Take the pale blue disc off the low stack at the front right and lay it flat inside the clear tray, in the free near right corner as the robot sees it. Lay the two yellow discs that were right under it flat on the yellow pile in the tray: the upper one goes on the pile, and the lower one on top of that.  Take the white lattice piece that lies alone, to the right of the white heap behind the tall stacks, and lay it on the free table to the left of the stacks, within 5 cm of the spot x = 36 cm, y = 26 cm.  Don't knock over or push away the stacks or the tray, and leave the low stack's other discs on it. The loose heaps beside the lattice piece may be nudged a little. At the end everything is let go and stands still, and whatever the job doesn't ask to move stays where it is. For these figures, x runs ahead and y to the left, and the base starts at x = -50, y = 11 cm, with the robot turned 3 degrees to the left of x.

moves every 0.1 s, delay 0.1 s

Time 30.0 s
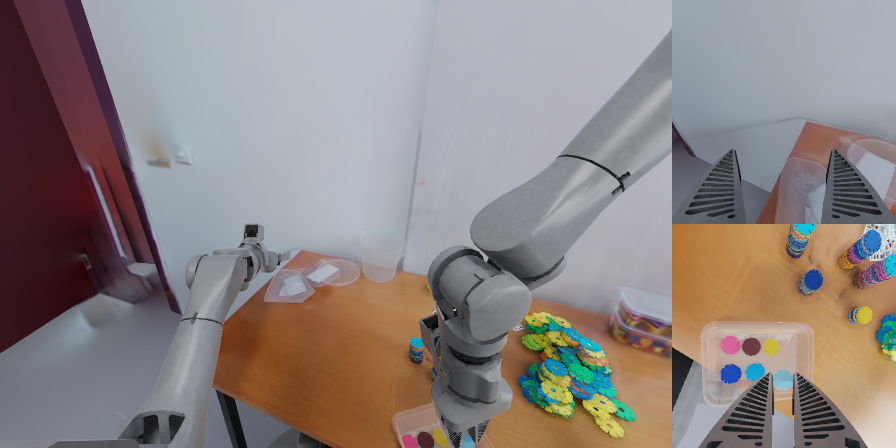C526 R556633308518598505595481525026e599491308 L446620434499547588600502500119e438594279 E500527

R503516500
R502515501501500500500e491505507
R501512501e491504507
R501509502
R501507502
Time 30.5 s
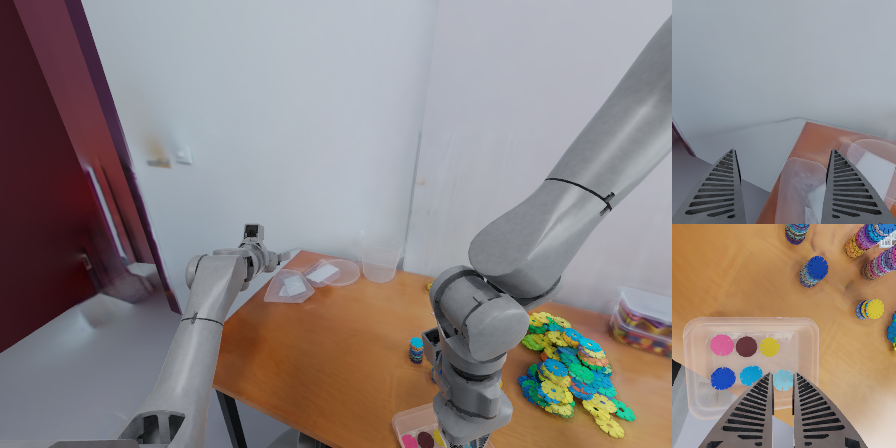C526 R558640307518598505595481524026e597494310 L446620434499547588600502500119e438594279 E500527

R500506502
R500506503501500500500
R500507503
R500505502
R500503502
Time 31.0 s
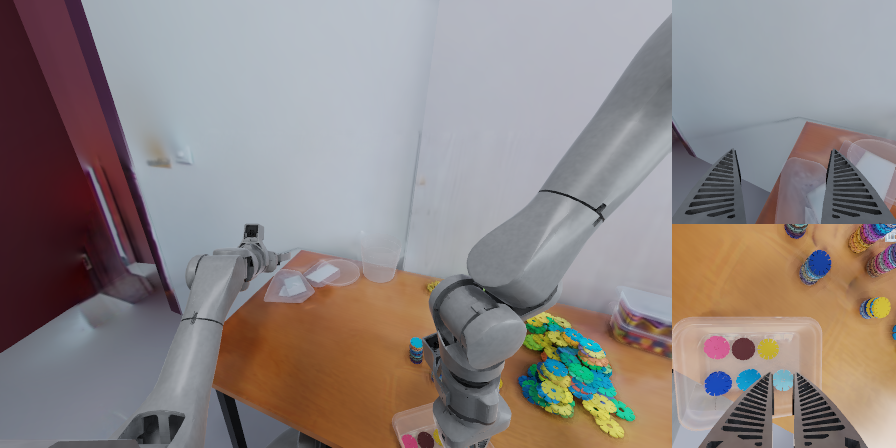C526 R558643307519598505595481523026e597497312 L446620434499547588600502500119e438594279 E500527

R500502502
R499502502
R499501502
R499500503500500500514
R499500503500500500507
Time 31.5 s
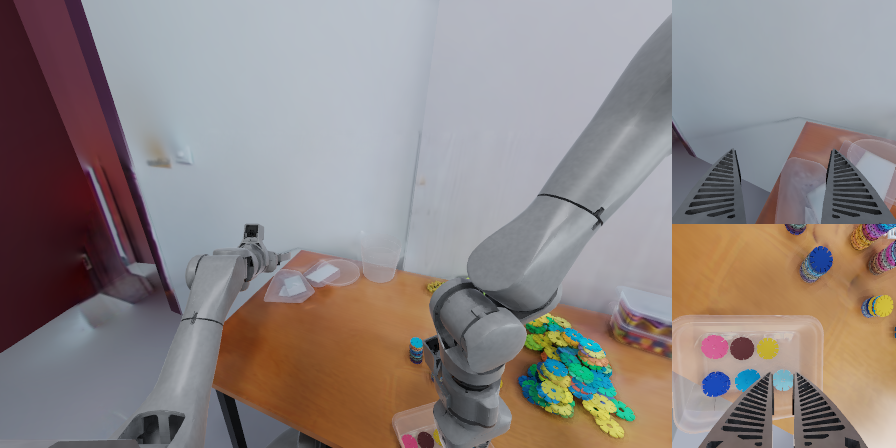C526 R559644307519598505595481523028e597497312 L446620434499547588600502500119e438594279 E500527

hold
R498499499
R498499500
hold
hold
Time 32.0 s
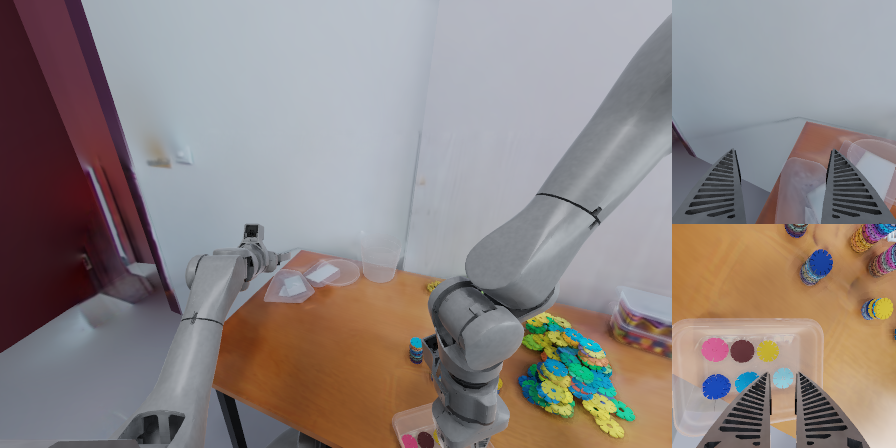C526 R558644308519598505595481523033e597497312 L446620434499547588600502500119e438594279 E500527

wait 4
R499493499
R497485499
R496473500
R495464500
R506470512501499502500
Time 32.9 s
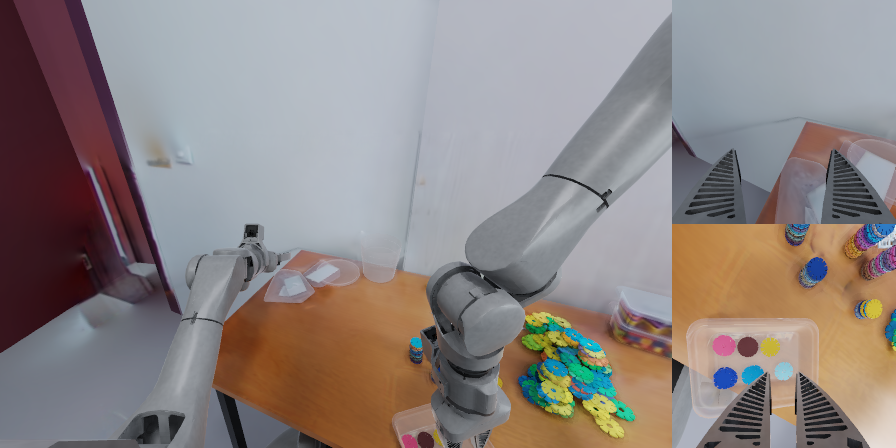C526 R557636307519598504595481523033e598493309 L446620434499547588600502500119e438594279 E500527

R518480523500499505500
R518486525500500505500
R519491526500500505500
R523498528500499505500
R525499528500499505500
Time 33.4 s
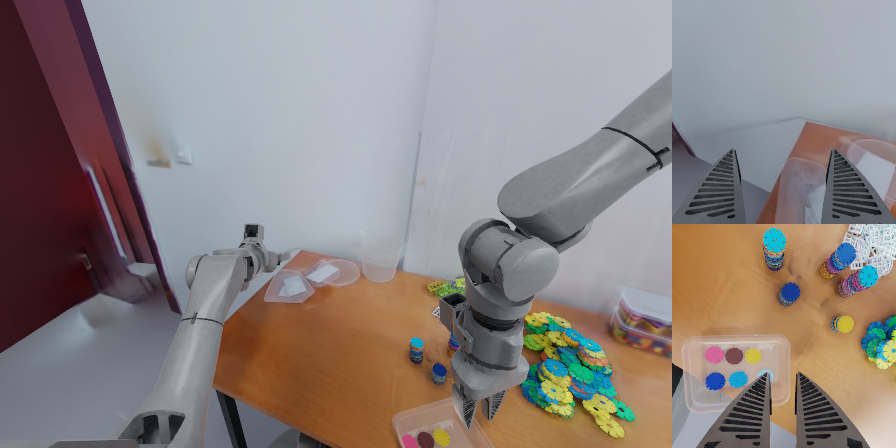C526 R565629316512599503596488524033e609486297 L446620434499547588600502500119e438594279 E500527

R525499527500500505505e529520478
R526500527499500505505e530527478
R525502524499500506500
R525502523499500505500
R526502523499500504500
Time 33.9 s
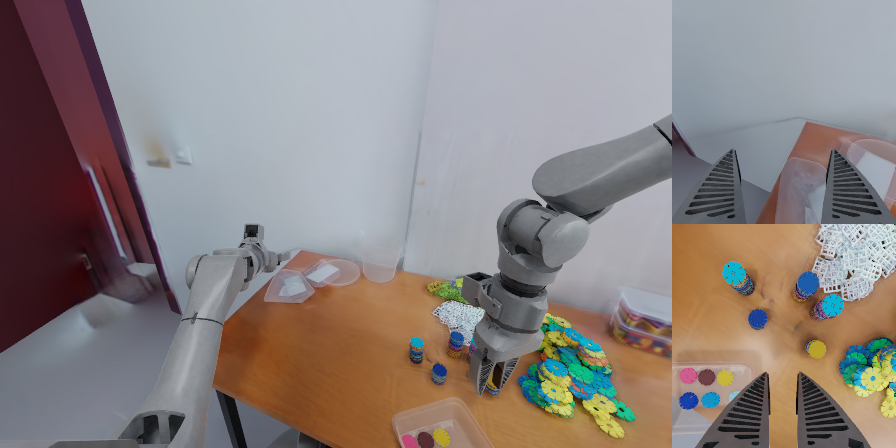C526 R576629329502600501597498526036e620494289 L446620434499547588600502500119e438594279 E500527

R525502521e513527493
R518502512499500501500e513529493
R514510505
R512513506
R510512506
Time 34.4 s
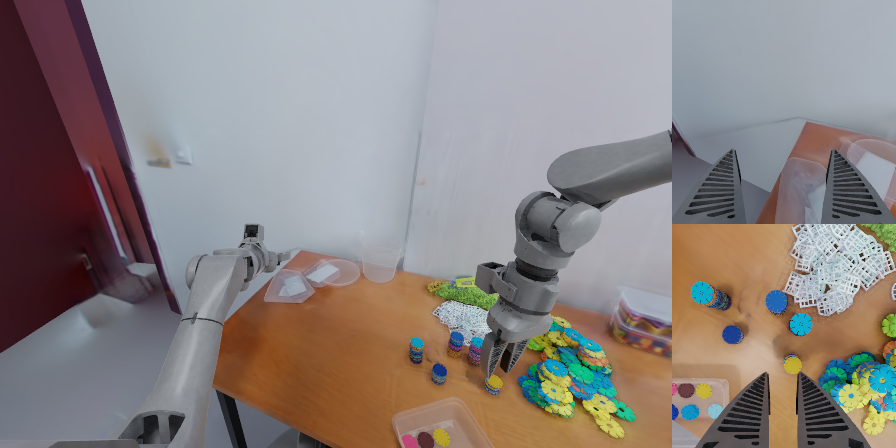C526 R585631338499600500597501526037e624503287 L446620434499547588600502500119e438594279 E500527

R508509505e503516500
R507507505e504516499
R507510499
R504509499
R502508501
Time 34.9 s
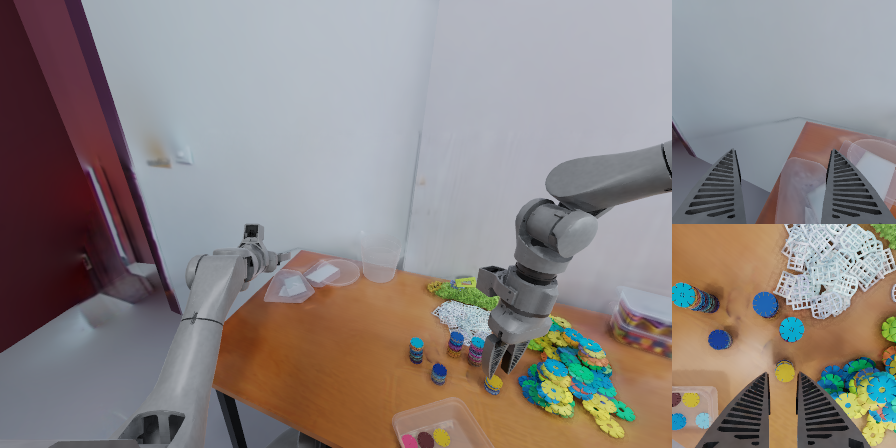C526 R587634340499600500597502526037e625508288 L446620434499547588600502500119e438594279 E500527

R501508503
R502507502
R502504502e502507498
R501502503e502506498
R503503499
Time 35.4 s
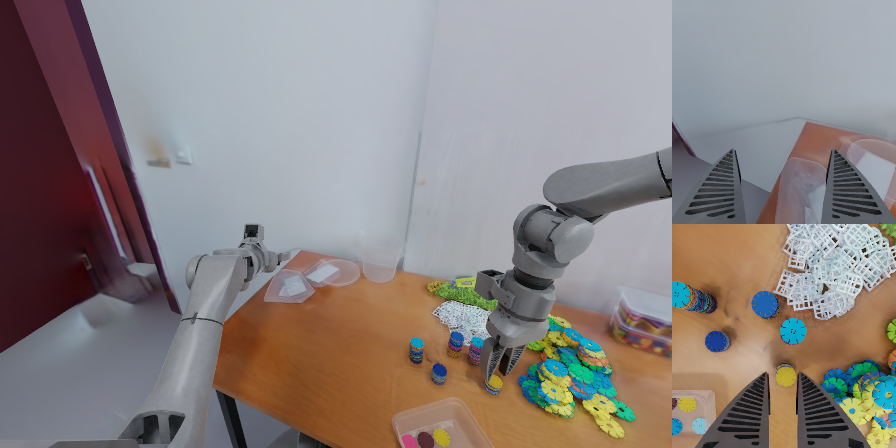C526 R587637340498600500597502526037e625510288 L446620434499547588600502500119e438594279 E500527

R503502500
R503501501
R503501501
R502500500
hold
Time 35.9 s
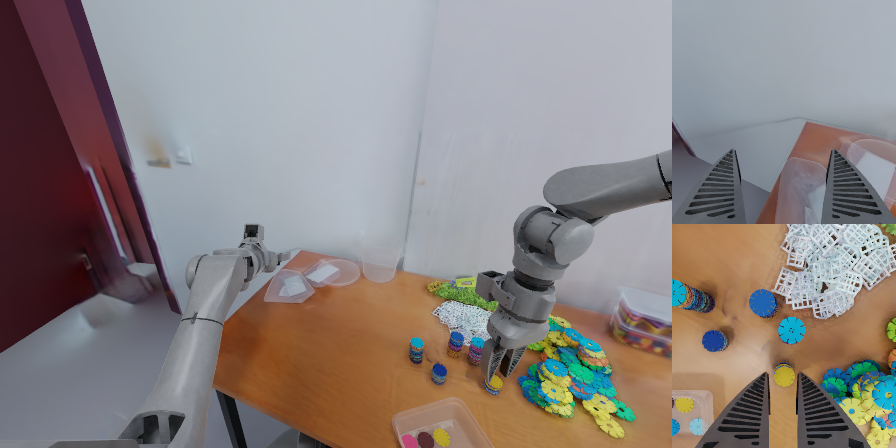C526 R587637340499600500597501526037e625511288 L446620434499547588600502500119e438594279 E500527

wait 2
R501503500
R501505499
R500507499
R500505500
R499505500
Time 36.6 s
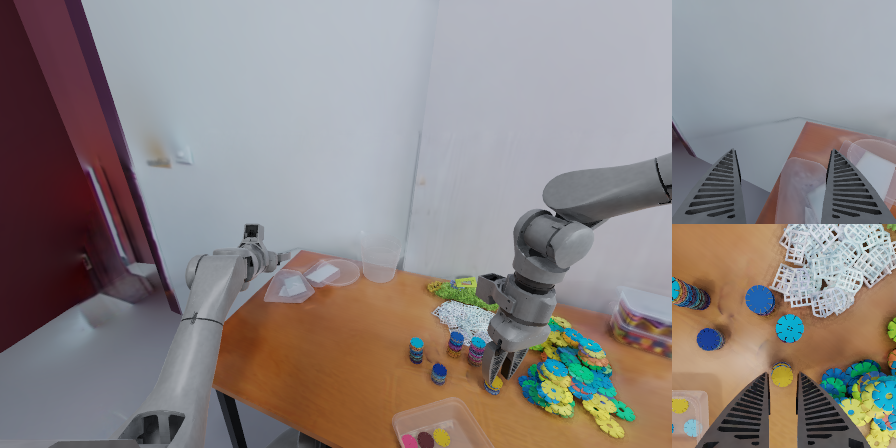C526 R588639340499600500596501526037e625511288 L446620434499547588600502500119e438594279 E500527

R499505501
R499504501
R499503501
R499502502
R498501502
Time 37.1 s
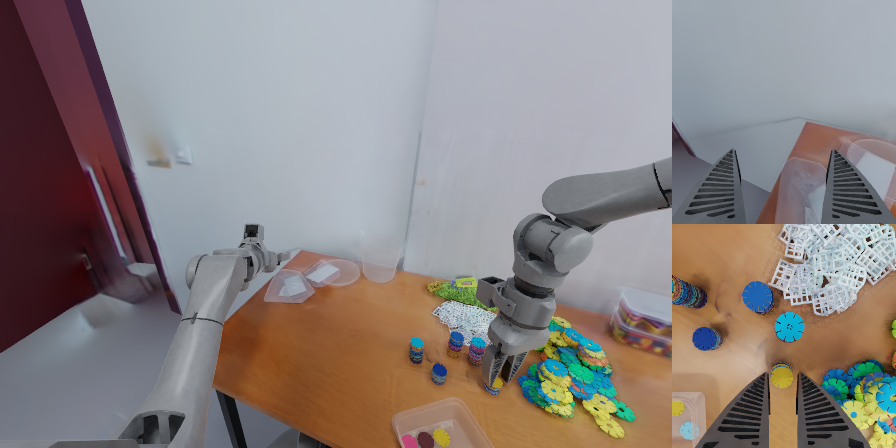C526 R588640339499600500597501526037e625512288 L446620434499547588600502500119e438594279 E500527

R498500502
R498500502
R498500502
hold
hold
hold
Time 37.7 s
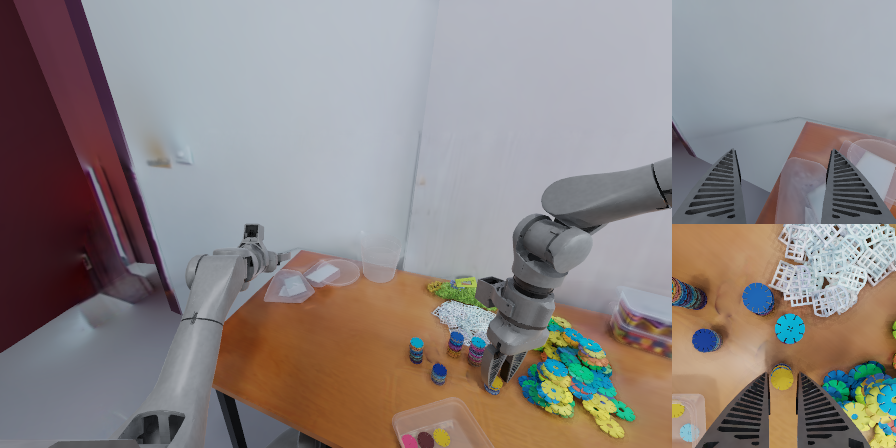C526 R588641340499600500597501526037e625512289 L446620434499547588600502500119e438594279 E500527

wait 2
R500499500
R500499500500500501495
R500499499500500501495
R502499499500500500494
R502500499500500499494
R501500499500500499494
R499500498500500500494
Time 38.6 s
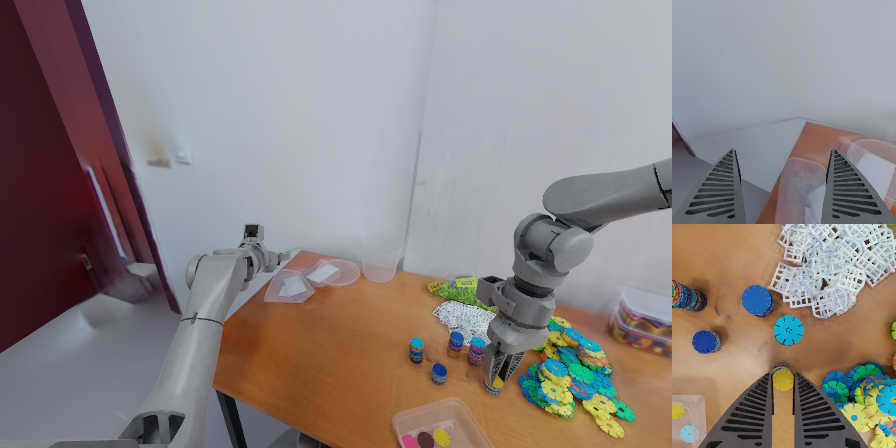C526 R588641340499600500597501526027e625512288 L446620434499547588600502500119e438594279 E500527

R499500499500500501495
R500500500500500500495
R502500500500500500507
hold
hold
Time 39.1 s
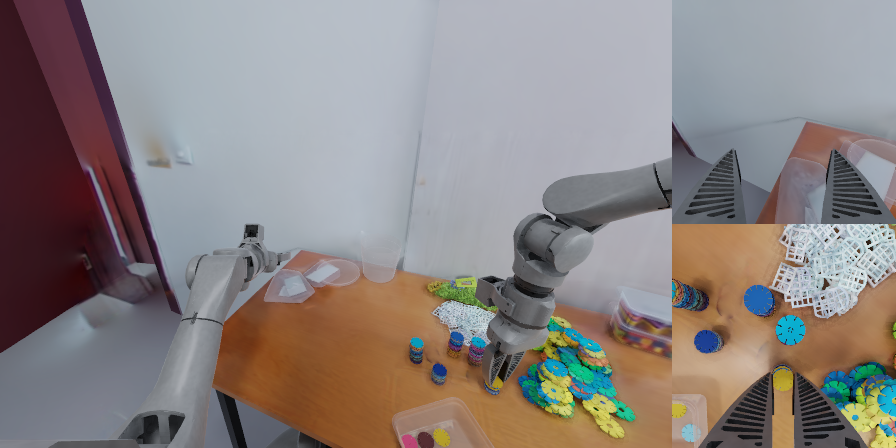C526 R588640340498600500597502526026e625512288 L446620434499547588600502500119e438594279 E500527

hold
hold
R500500500500500500514
R500500499500500500507
hold
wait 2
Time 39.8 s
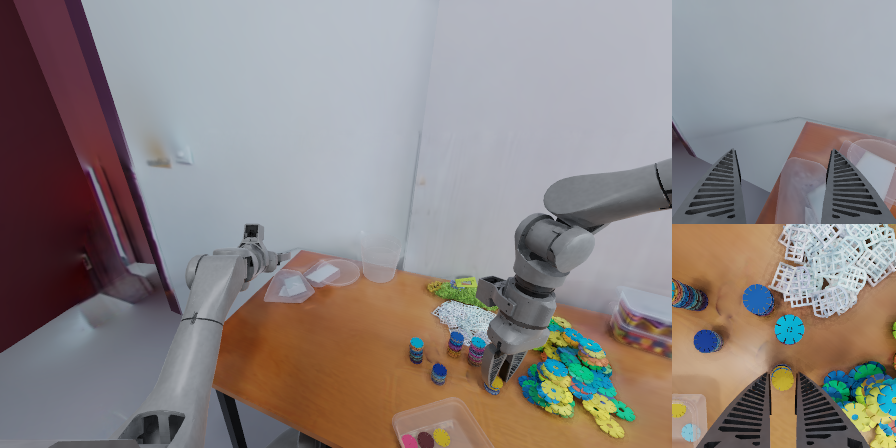C526 R588640340498600500597502526033e625512288 L446620434499547588600502500119e438594279 E500527

hold
hold
R500500500
R500501500
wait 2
R500501500500500500495
R500500500500500500495
R500500501500500500494
R500500501500500500494
R500500501500500500494
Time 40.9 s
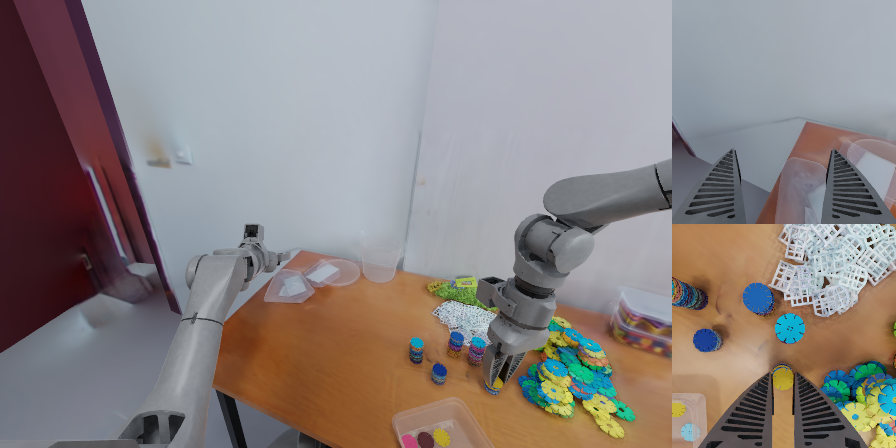C526 R588641340498600500597502526026e625512288 L446620434499547588600502500119e438594279 E500527

R500499500500500500495
R500499500500500500495
R499499500500500500507
R499499500
R500499500
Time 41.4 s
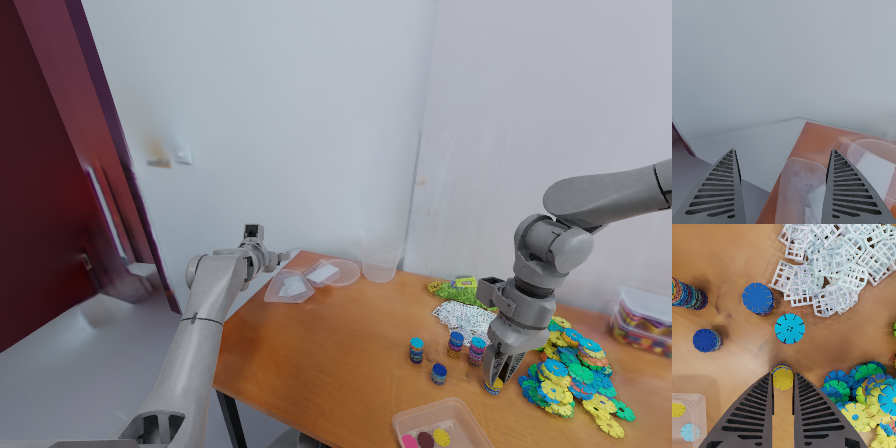C526 R588641340498600500597502526026e625512288 L446620434499547588600502500119e438594279 E500527

R500499500
R500500500500500500514
R499500500500500500507
hold
hold
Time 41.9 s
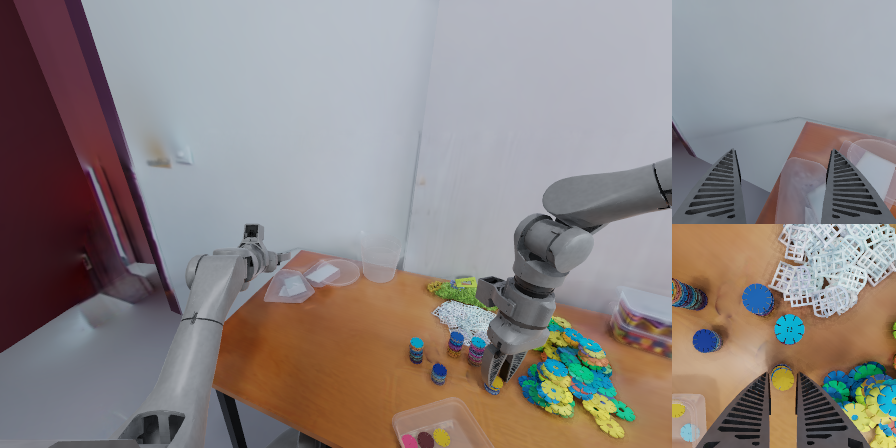C526 R588641340498600500597502526034e625512288 L446620434499547588600502500119e438594279 E500527

hold
hold
hold
R500499500
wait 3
R500499500500500500495
R500499500500500500495
R500499500500500500494
R500500500500500500494
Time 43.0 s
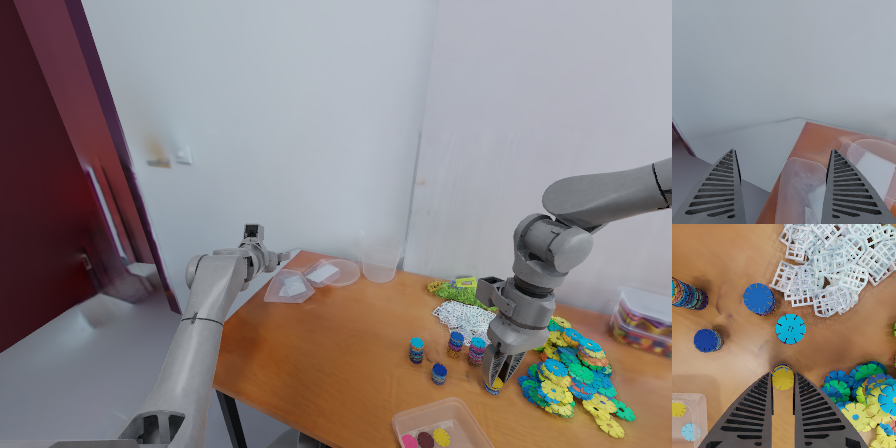C526 R588641340498600500597502526027e625512289 L446620434499547588600502500119e438594279 E500527

R501500500500500500494
R500500500500500500495
R500500500500500500495
R500500500500500500507
hold
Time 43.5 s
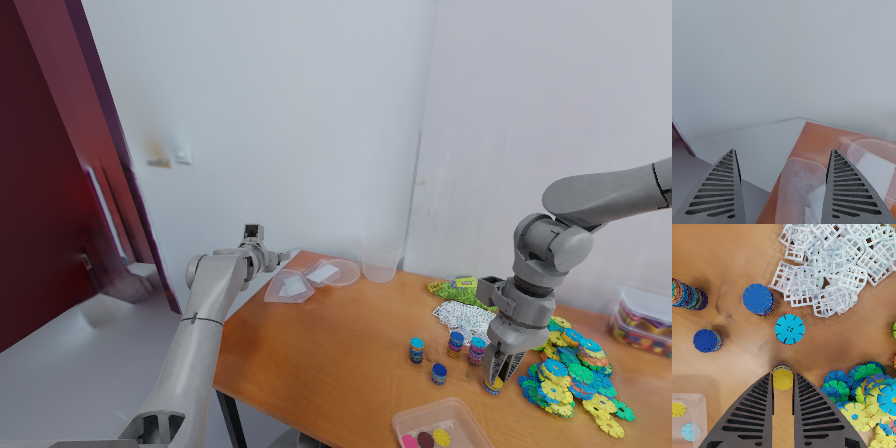C526 R588641340498600500597502526026e625512289 L446620434499547588600502500119e438594279 E500527

hold
hold
R500497500
R500495499
R499487500
R500481500
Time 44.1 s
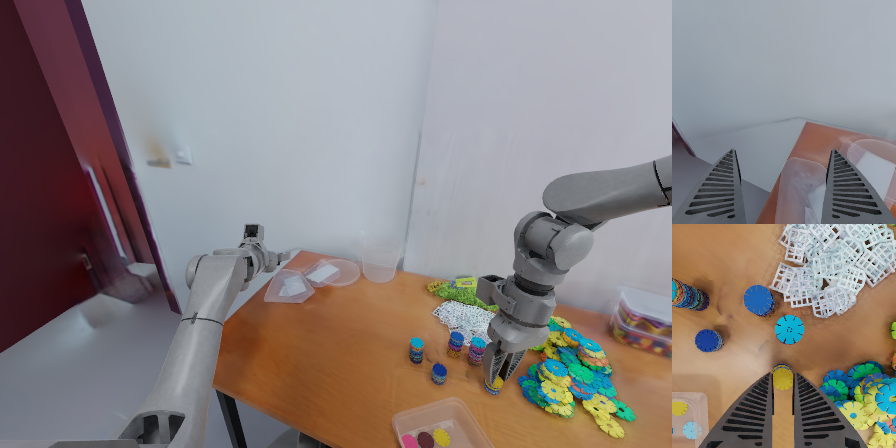C526 R588639340498600500597502526026e625511288 L446620434499547588600502500119e438594279 E500527

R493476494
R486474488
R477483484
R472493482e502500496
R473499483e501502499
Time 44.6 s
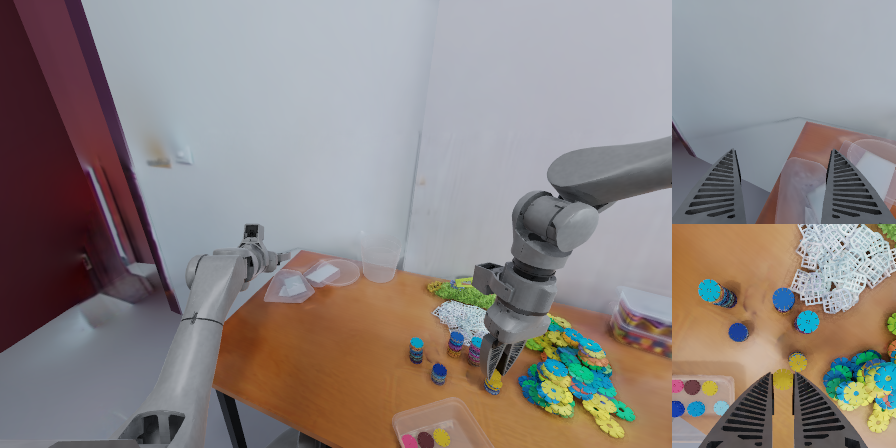C526 R581629335498600499597502526026e625507286 L446620434499547588600502500119e438594279 E500527

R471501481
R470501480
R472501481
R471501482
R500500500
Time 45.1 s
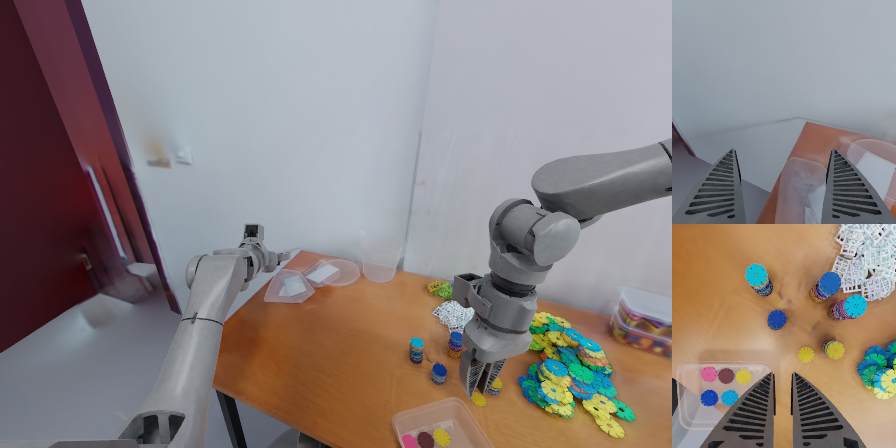C526 R567629326498600500597502526022e624506288 L446620434499547588600502500119e438594279 E500527

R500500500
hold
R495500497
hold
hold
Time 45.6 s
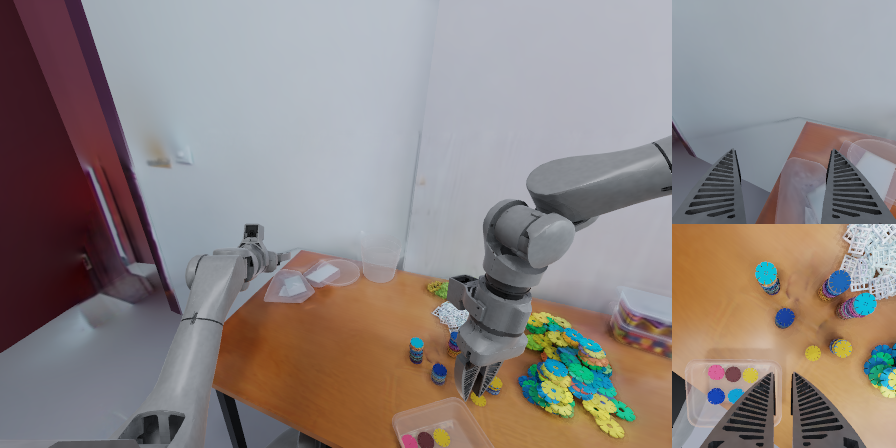C526 R565629325498600500597502526022e623506289 L446620434499547588600502500119e438594279 E500527

hold
R503496503
R507491507
R510492510496496498500
R510495511492492497500e478485526
R514500510489489495505e468489538
R516500511487487493505
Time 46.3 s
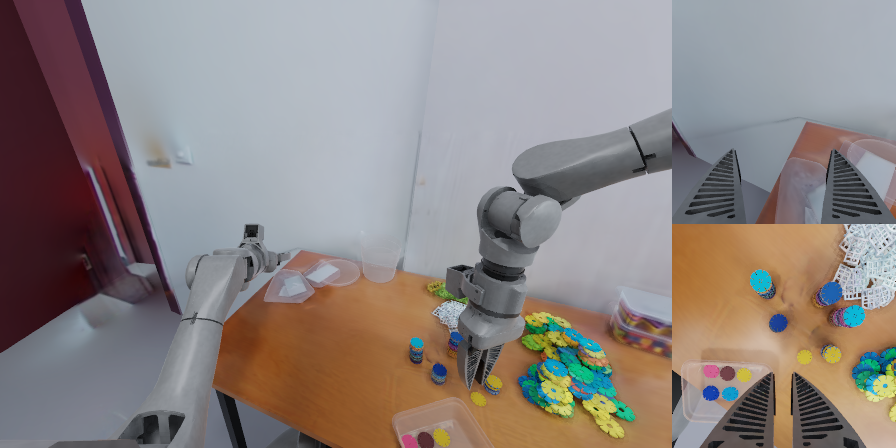C525 R568626330501600493595502532022e618503295 L446620434499547588600502500119e438594279 E500527

R517504511487486493505
R517507509488487493500
R513506503491492495500
R510507501492493496500
R508508503493493496500e475511518
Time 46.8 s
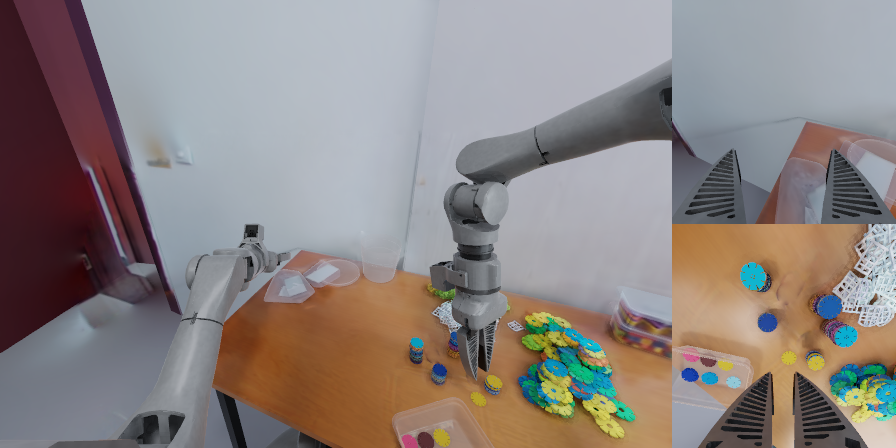C525 R574626336512597477588501548027e604506310 L446620434499547588600502500119e438594279 E500527

R507508500494495497500e476506515
R506506500497497498500
R506506499
R505507499e492495503
R504507501e490491503
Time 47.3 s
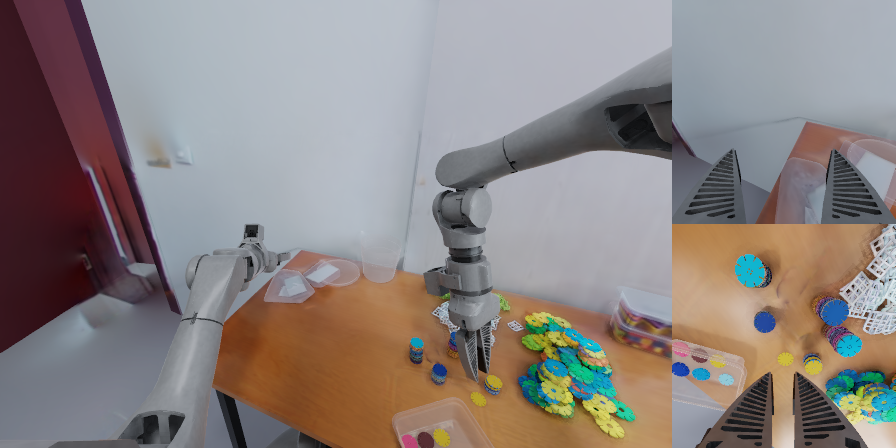C525 R575629337516594471584502554027e596510316 L446620434499547588600502500119e438594279 E500527

R503505505
R503502504
R504501502
R504500501
R504500501
R504500501
R504500501
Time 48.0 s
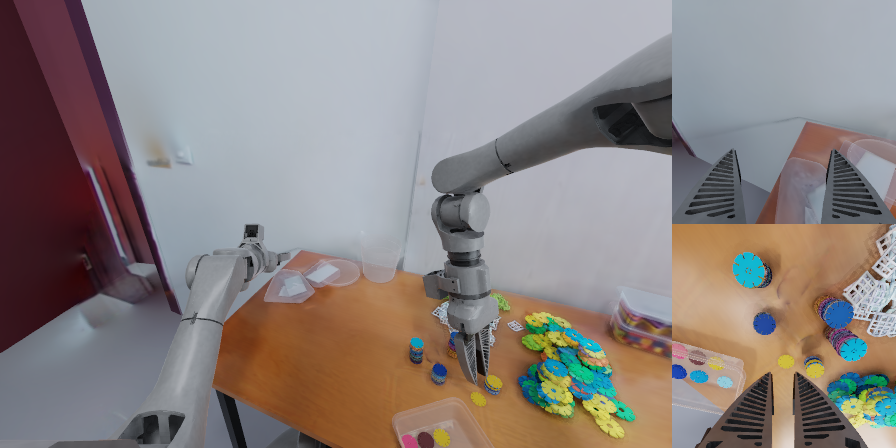C525 R575631337516594471584502554027e594508316 L446620434499547588600502500119e438594279 E500527

R503500501
R502500501
hold
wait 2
R502508498
R504516495
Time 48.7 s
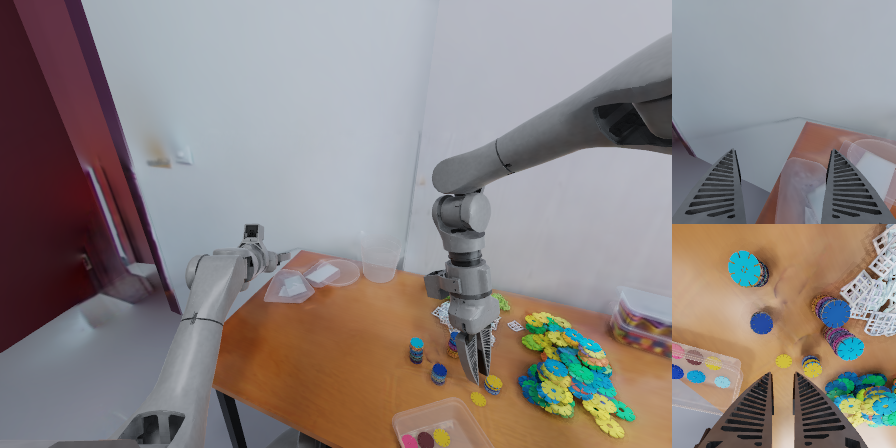C525 R576632337517594471584502554027e594508316 L446620434499547588600502500119e438594279 E500527

R504519492e496501502
R504517493e494498502
R500512498
R501510498
R501509496
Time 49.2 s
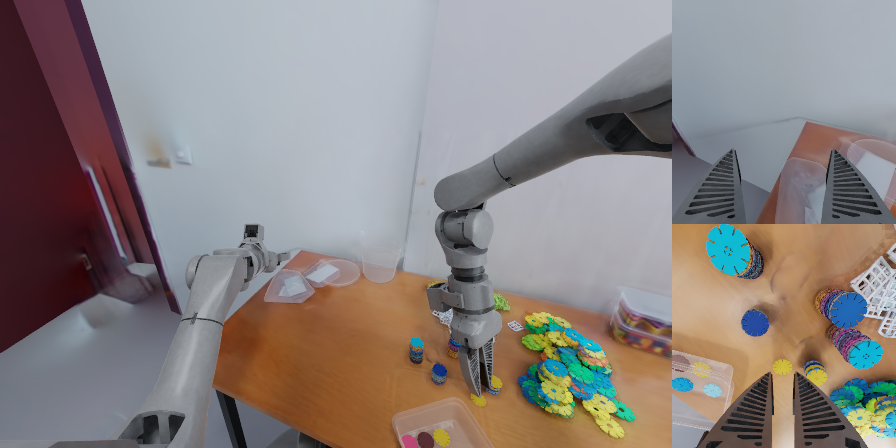C525 R578639335517594471584501554027e593508317 L446620434499547588600502500119e438594279 E500527

R502508496e493497502
R503507496e492495502
R499505500
R499504499
R500504497
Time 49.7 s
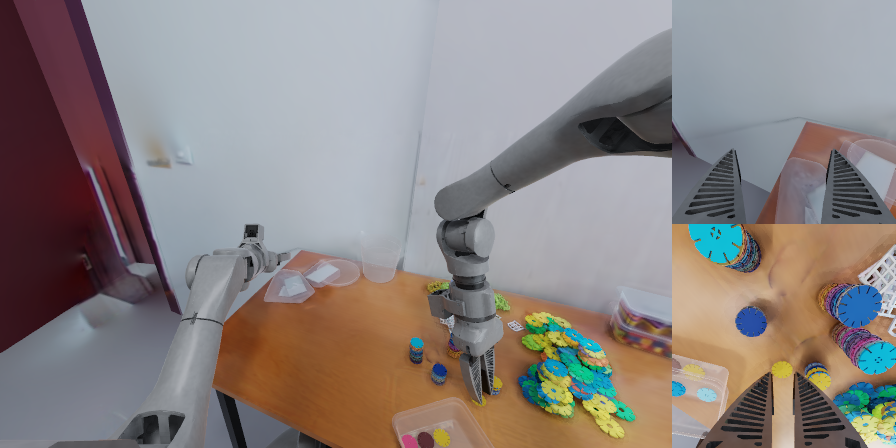C525 R579642334517594471584501554027e592508317 L446620434499547588600502500119e438594279 E500527

R501505497
R501503498
R501502498e496499501
Re496498501
R498500500
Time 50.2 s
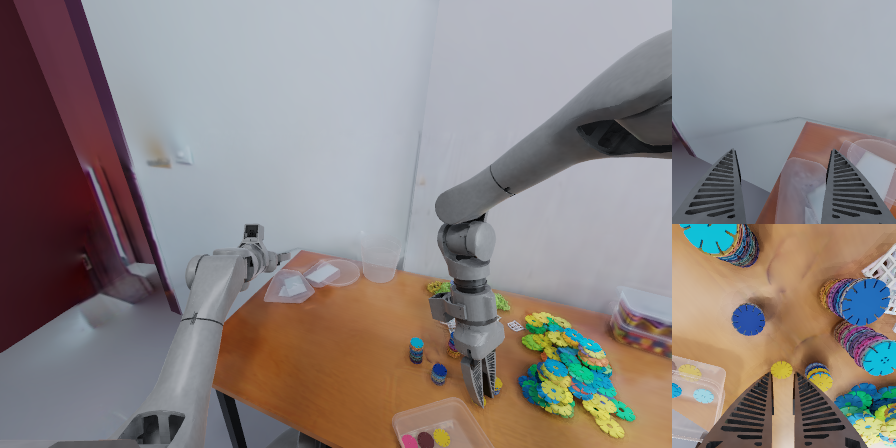C525 R579644333517594471584501554027e592508317 L446620434499547588600502500119e438594279 E500527

R498500499
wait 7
R499501500
R499502499
hold
hold
hold
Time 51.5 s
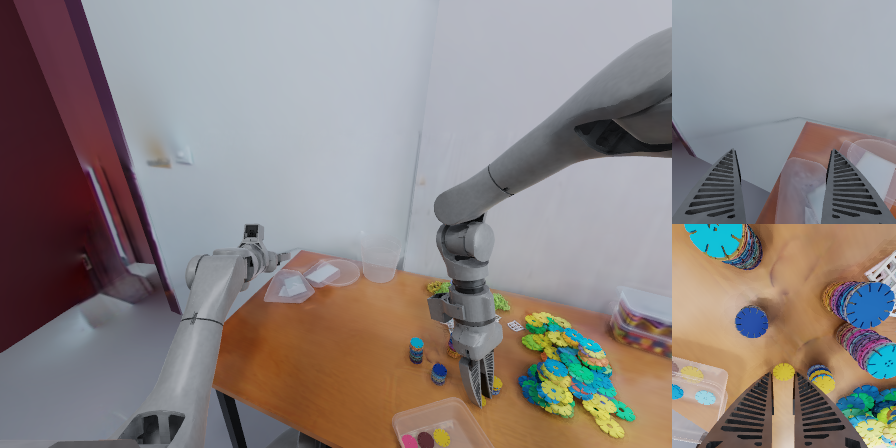C525 R578644333517594471584502554027e591508318 L446620434499547588600502500119e438594279 E500527

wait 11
R500501500
hold
hold
hold
hold
hold
hold
hold
hold
hold
hold
R500501500
hold
hold
hold
hold
hold
R500501500500500499495
R500501500500500499495
R500501500500500500494
R501501500500500500494
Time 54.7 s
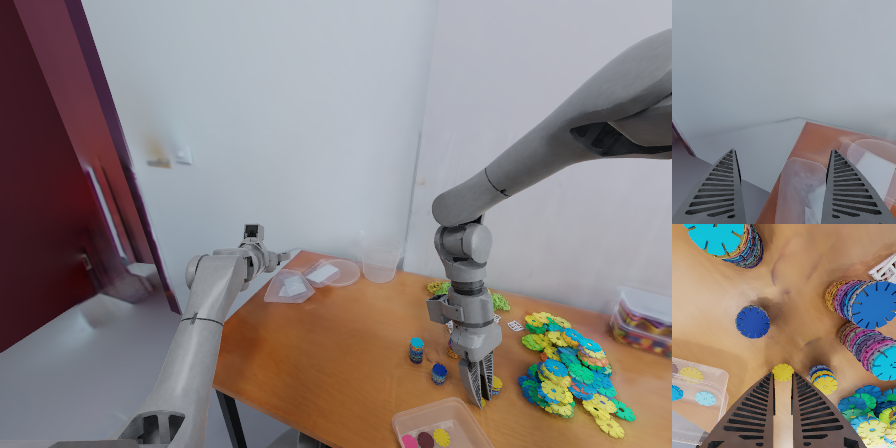C525 R578645333517594471584501554023e590508318 L446620434499547588600502500119e438594279 E500527

R501501500500500500495
R501501500500499500495
R501501500500499500507
hold
hold
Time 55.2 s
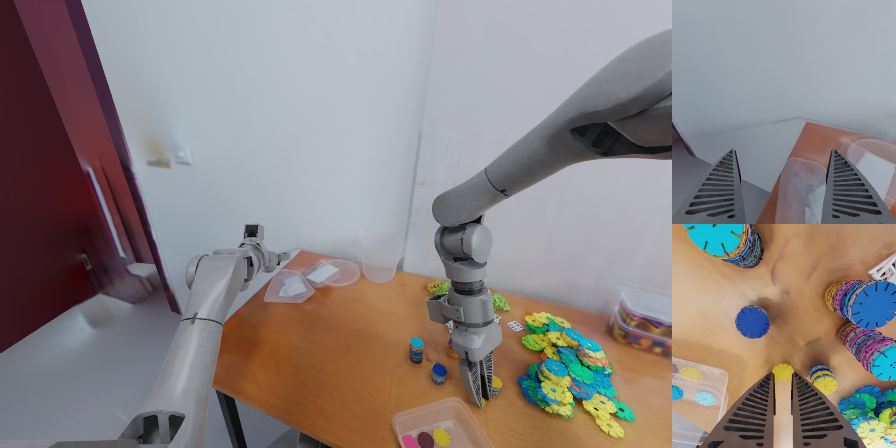C525 R578645333517594471584501554022e590508318 L446619434499547588600502500119e438594279 E500527

hold
R501498501
R501496501
R501488500
R501481500
R500472499502501501495
R497466498503503502495
R487468493507507503500
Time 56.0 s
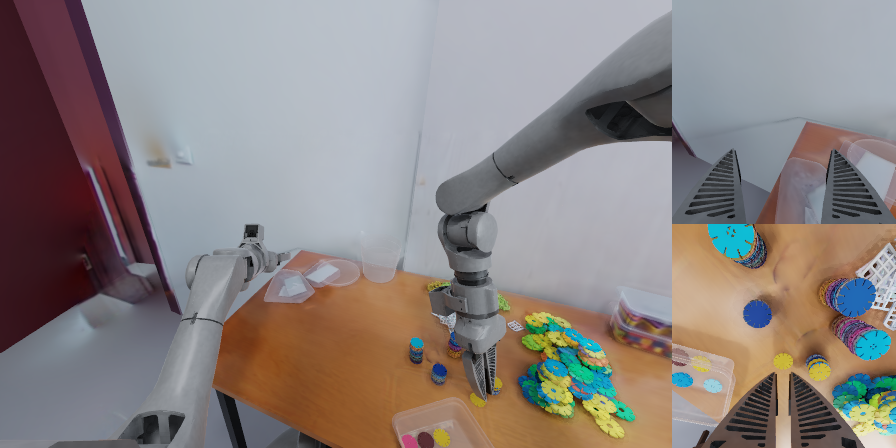C525 R578637332517595472584501554014e592502315 L446619434499547588600502500119e438594279 E500527

R476473487511510505500
R470483483512510505500
R469492483511510505500
R477497487508507504500e523496481
R477497487508507504500e526503481
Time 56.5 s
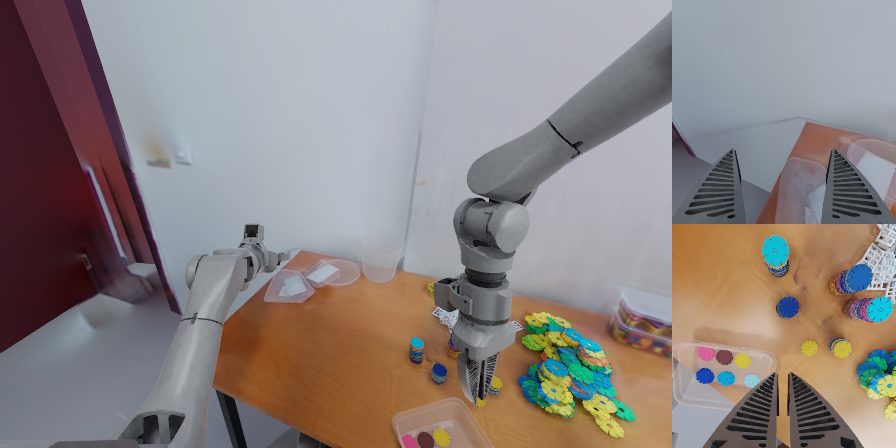C525 R568630324507599485592499540013e601487305 L446619434499547588600502500119e438594279 E500527

R472498484508507505500
R474497485507507505500
R485498491504504503500
R488499493503503502500e515512492
R488500492503503501500e516516493
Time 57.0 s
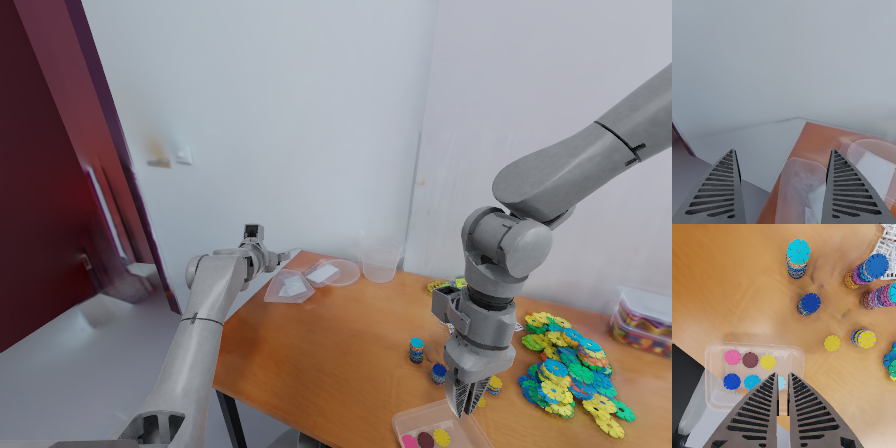C525 R558630318501600496595500531013e609487298 L446619434499547588600502500119e438594279 E500527

R485501490503503502500
R488501492502503502500
R490501494502502502500
R494500496e509511496
R497502497e508512498
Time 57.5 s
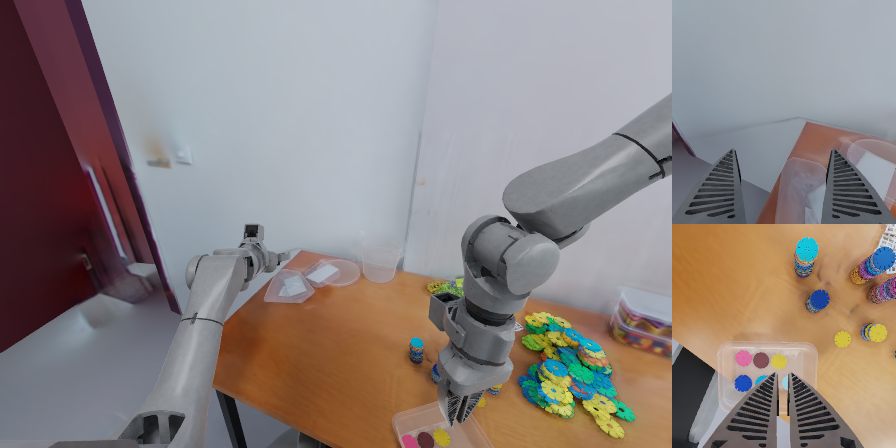C525 R554630315499600500597501526013e613492297 L446619434499547588600502500119e438594279 E500527

R495504497
R495505497
R496505499
R497503500
R498501501
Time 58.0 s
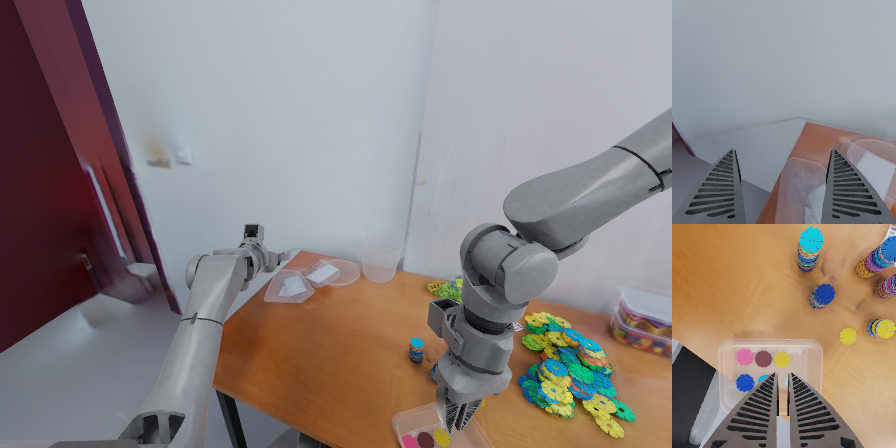C525 R553633313499600499597501525013e614495297 L446619434499547588600502500119e438594279 E500527

R498499502
R498499502
R498499502
R498499502
hold
hold
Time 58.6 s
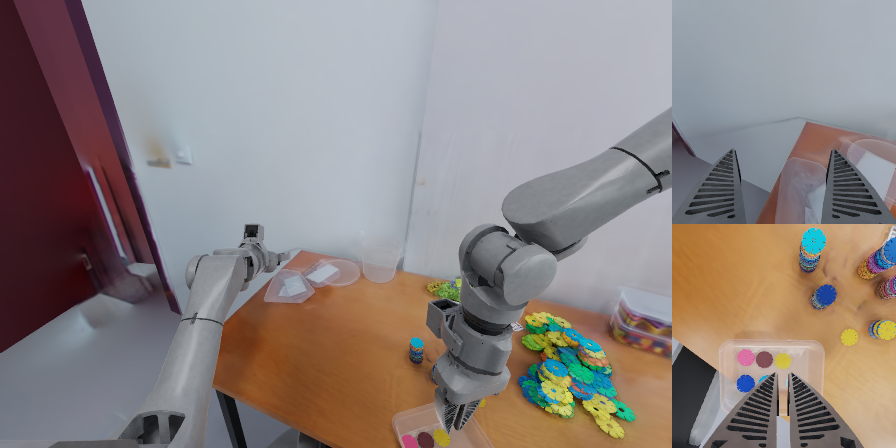C525 R552633313498600500597501526013e614495297 L446619434499547588600502500119e438594279 E500527

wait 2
R502495502
R505489504
R512490511497498499500
R519494516494496498500
R522497520491493496519e489505514
